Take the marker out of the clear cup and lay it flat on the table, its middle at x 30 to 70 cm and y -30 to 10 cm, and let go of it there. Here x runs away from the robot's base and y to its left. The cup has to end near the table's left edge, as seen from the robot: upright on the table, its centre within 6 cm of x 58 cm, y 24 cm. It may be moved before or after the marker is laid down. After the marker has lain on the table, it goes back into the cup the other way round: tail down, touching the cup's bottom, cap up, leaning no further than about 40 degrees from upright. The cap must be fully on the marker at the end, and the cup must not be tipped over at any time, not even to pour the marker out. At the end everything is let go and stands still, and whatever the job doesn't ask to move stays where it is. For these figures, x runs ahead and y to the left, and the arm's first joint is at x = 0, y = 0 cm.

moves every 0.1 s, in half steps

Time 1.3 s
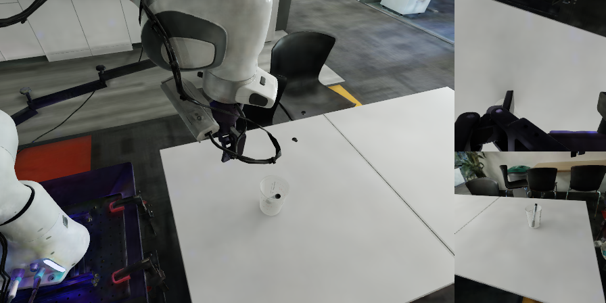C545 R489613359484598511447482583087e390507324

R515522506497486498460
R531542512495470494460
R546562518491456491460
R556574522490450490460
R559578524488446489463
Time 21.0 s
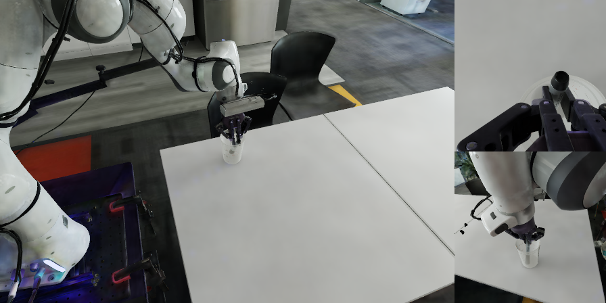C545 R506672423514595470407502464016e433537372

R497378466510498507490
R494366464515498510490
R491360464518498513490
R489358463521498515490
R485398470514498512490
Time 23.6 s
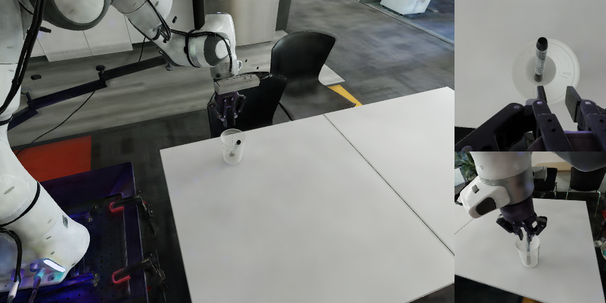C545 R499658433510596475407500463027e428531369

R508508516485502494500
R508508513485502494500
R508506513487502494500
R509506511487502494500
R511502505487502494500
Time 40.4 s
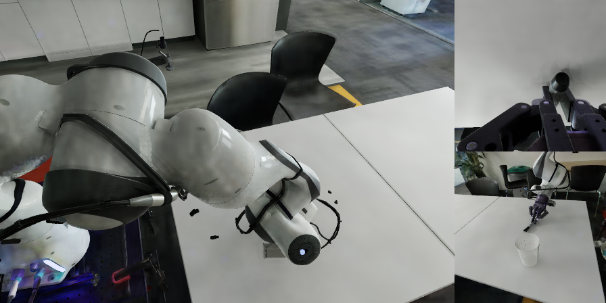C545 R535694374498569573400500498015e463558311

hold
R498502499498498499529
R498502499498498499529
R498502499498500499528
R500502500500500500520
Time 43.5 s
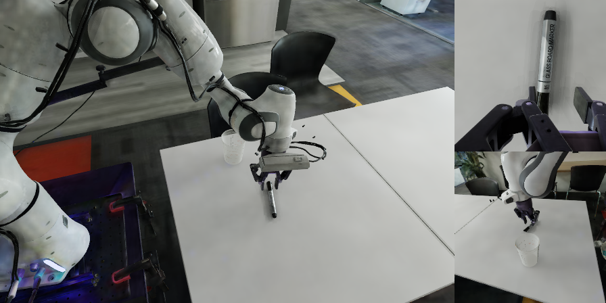C545 R532687385500598478400498491044e445548370

R514498522444508493500
R516498519459506493500
R516498519461506492500
R516496516463506494500
R515492513464506492500
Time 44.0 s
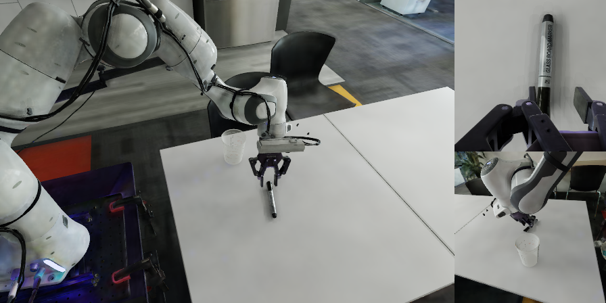C545 R533687388501589454400497492044e442558381

R513492519462506491500
R511492522461506490500
R509494526460504491500
R511496522471504492500
R512498518481504492500
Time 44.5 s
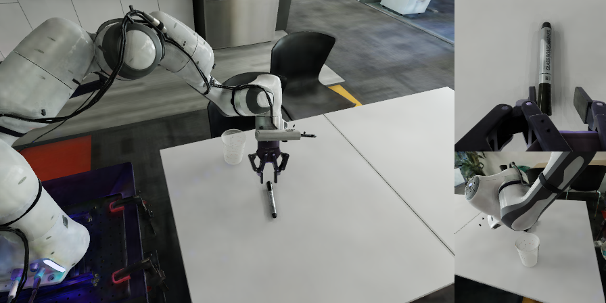C545 R533687391503578437400497492044e441569387

R510496510490504493500
R509490504495506494500
R505488503497506493500
R503488507497506493500
R500490507498506496500
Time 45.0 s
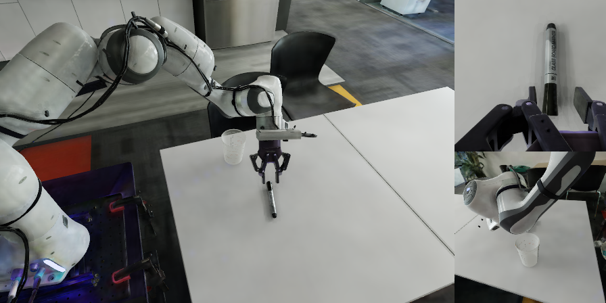C545 R534687391504576435400498492044e441572387

R497492508498506496500
R497492508498506496500
R497492508498504496500
R497492508498504496500
R497494508498504496500
R497494508498504496500
R497494508498504496500
R497492508498504496500
R497492508498504496500
R497492508498504496500
R498494506498504496500
R497494505498504496500
R497496505498504496500
R497496505498504496500
R497496505
R497494505
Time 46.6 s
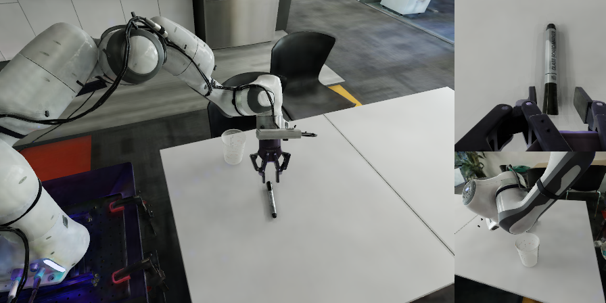C545 R534686391504576435400498493044e441572387

R497494505
R497494505
R497496505
R498496503
R498496503
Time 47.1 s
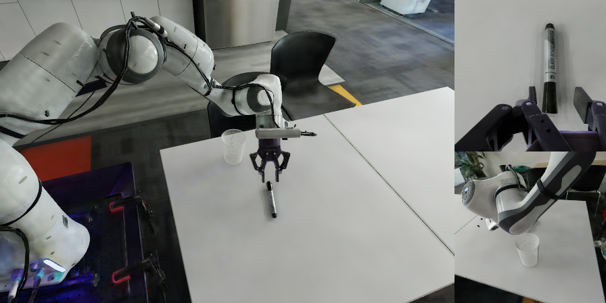C545 R534686391504576435400499494044e441572388

R499496502
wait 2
R501506484498504499500
R503514468
R504520459496506499500
R503528458
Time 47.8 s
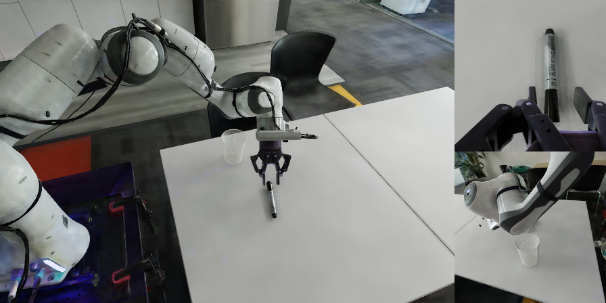C545 R535687388503574433400500495044e441573387

R501530464
R502528472
R503522482
R505520486
R505520489
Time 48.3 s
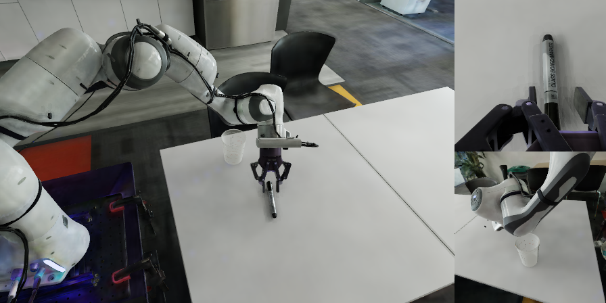C545 R534691384501573431400499497044e442575387

R506522487507498497500
R506524487507498497500
R505522489507498497500
R504518491
R503512495
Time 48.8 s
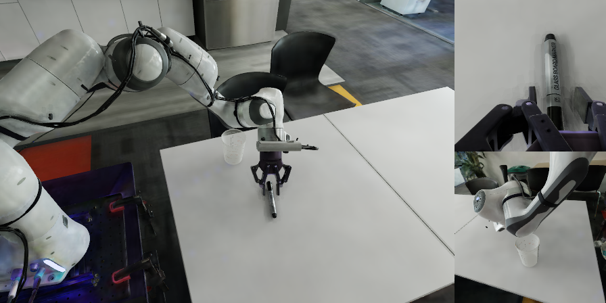C545 R534693382501573431400499497044e443576387

R502510497
R502508497
R502508497
R502508497
R502508497
R502508497
R501506496
R498502496
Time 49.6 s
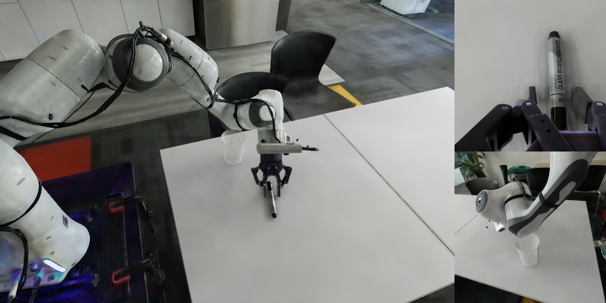C545 R535694382503574433400500496044e443576387

R496498499
R495494504
R495494504
R495494504
R495494504
R495494504
R495496504
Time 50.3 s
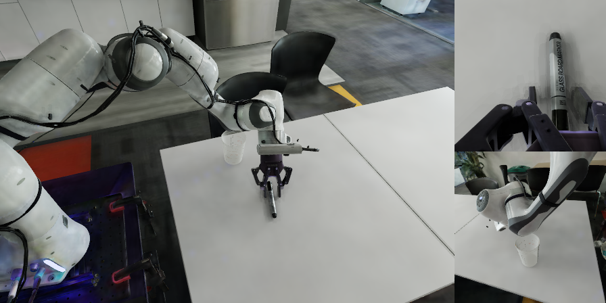C545 R535694381503574433400501496044e443576386

R495498504
R495500504
R496500502
R496502502
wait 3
R500500500500502500460
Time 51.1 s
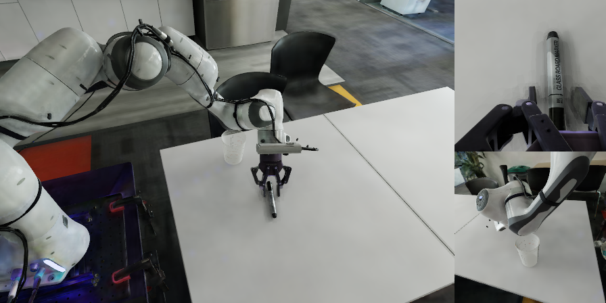C545 R535694382503574433400500496043e443575386

R500500500500502500460
R500500500499500502460
R500500500499500502468
R500500500499500502476
R500500500499500502484
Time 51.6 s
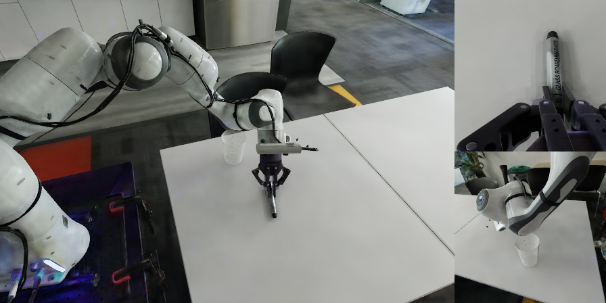C545 R535694382503574433400500496016e443574386

R500500500499500502484
R500500500499500502484
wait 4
R497462508504504501490
R491426516508506499490
R478402538522512496490
R463392557533518494490
R443394570542522493490
R434404576549524490490
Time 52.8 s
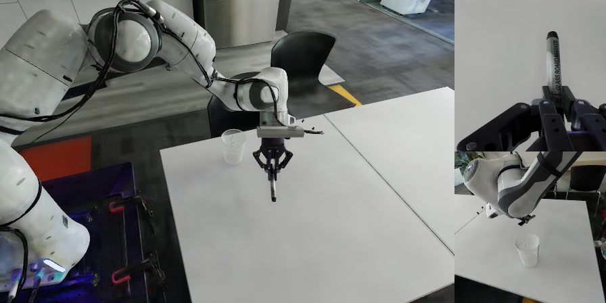C545 R534678391501583444400504503016e440560383

R430412578551526490490
R427418576551526490490
R428420574552526488490
R432420572552526488490
R432420572551526487490
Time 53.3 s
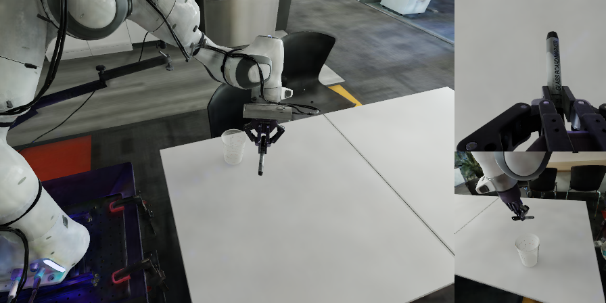C545 R526662407501596471402507519016e432540376

R433420571551528487490
R434426573550528488490
R433430575551528490490
R437442573549526490490
R444456566544524489490
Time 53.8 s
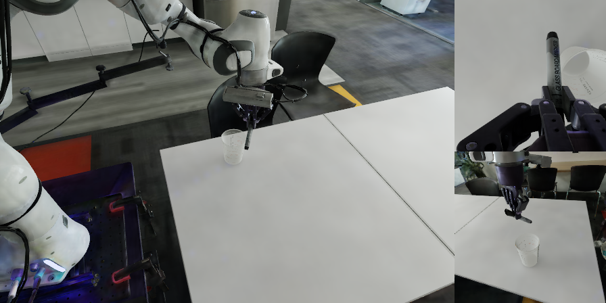C545 R516648423505600500406505534016e424527367

R450468553536522491490
R467484530525518493490
R474492523519516494490
R481496521519516494490
R483498520518514495490
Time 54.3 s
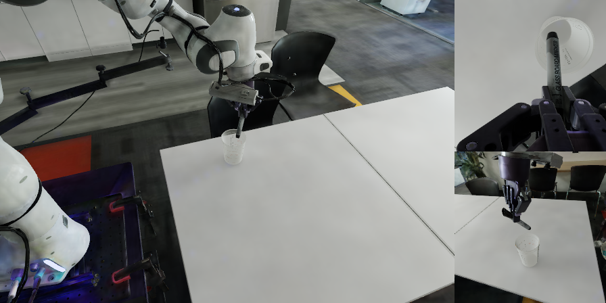C545 R510645431509599514409502541016e420522363

R485498518516514494490
R488496514513512495490
R490496510513512495490
R491496509512512496490
R491498509512510496490
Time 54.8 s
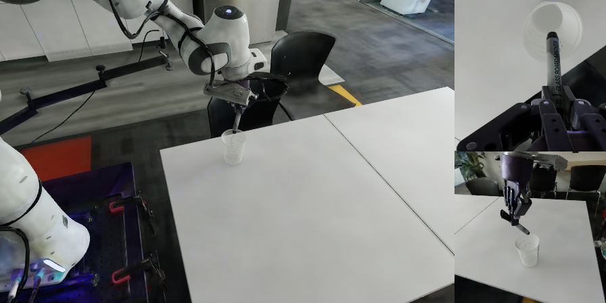C545 R508644436511597520410501544016e419521363

R493498507511510495490
R496500502508510496490
R500500497507508497490
R503500492505508496490
R504500491504508498490
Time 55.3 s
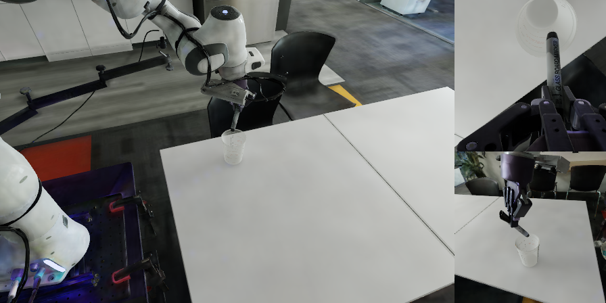C545 R506643437511597523411500545016e418521362

R502502490504508498490
R502502490504506498490
R502502490504506498490
R504502491504506498490
R504502491504506498490
R504502491504506498490
R504502491504506498490
R504502491504506498490
R502502490502506497490
R501500491
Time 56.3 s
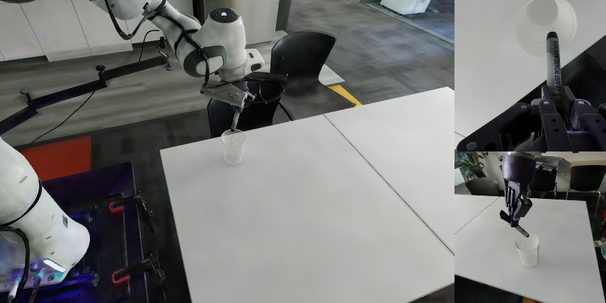C545 R507644437513596524412500547016e418521362

R502500494
hold
hold
hold
R499528492508500496490
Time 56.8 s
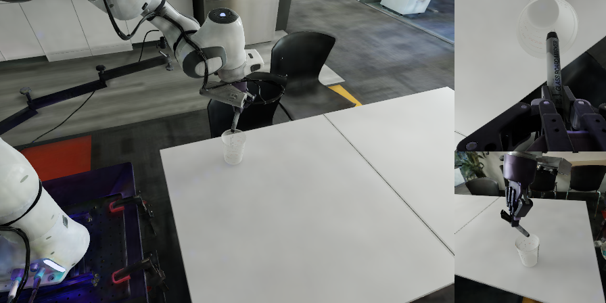C545 R507644436513596524412500548016e418521362

R494556484516500492490
R492580477520498489490
R491598471518496488490
R498604472516496487490
R502594480515496489490
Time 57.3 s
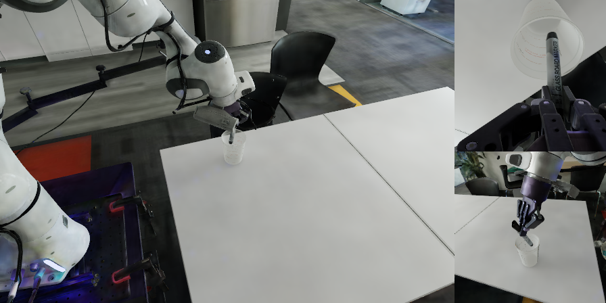C545 R504657432520591536413500549016e423523362

R507584490510496492490
R510570500505496496490
R515558510504496498490
R518540520506498499490
R519534525506498499490
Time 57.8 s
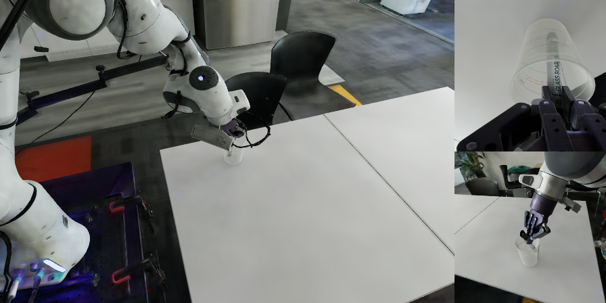C545 R502668428522590537412501548016e433529360

R520530524506498499490
R521530522506498499490
R519530521
R521530519
R521528519
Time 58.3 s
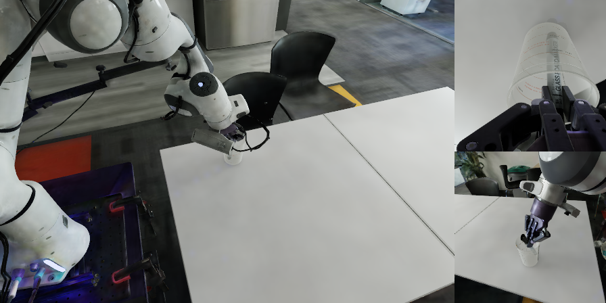C545 R502672428522590537412502547016e438532359

R522526521
R521520522507500500490
R521514522507500500490
R519510521506500502490e524522497
R521506519
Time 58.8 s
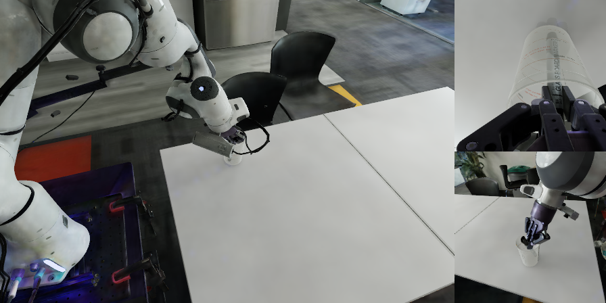C545 R502674428522590538412501548016e441534358

R519504521
R519504521
R518504520
R518504520
R518506520
R518506520
R518506520
R518506520
R518506520
R516506519
R510506514
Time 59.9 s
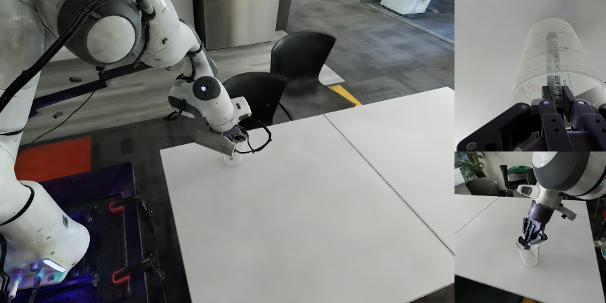C545 R504674430522589539412501548016e442535358

R504506508
R501504506
hold
hold
R499500502502500501514
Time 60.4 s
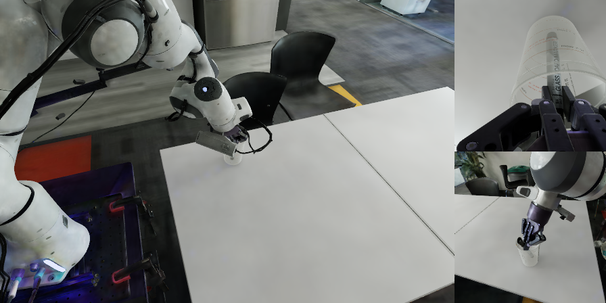C545 R505675431522589539412501548016e443536358

R499500502502500501510
R499500502502500501510
hold
hold
hold
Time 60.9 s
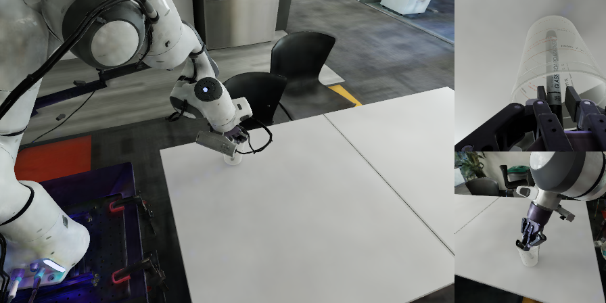C545 R505675431522589539412501548026e443536358

hold
hold
hold
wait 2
R494480491
R491462481
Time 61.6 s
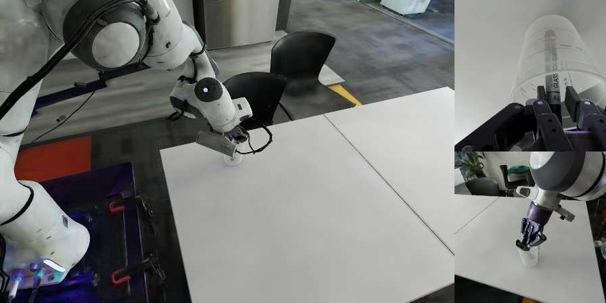C545 R505674431522589540412500548026e443535357

R487442474
R479426463
R472418456
R466416451
R461416451
